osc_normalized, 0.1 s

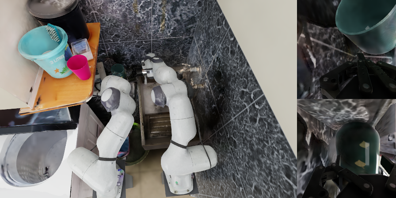R 747 97 247, 18 93 -31, -98 19 0, 88. L 774 228 246, 58 -53 -62, -79 -17 -59, 1. Camera -83 -37 1313, 47 -3 -88, -9 -100 -1

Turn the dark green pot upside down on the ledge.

[0.000, 0.000, 0.000, 0.000, 0.000, 0.000, -0.99, -0.001, 0.000, -0.002, 0.000, 0.000, 0.000, 1.00]
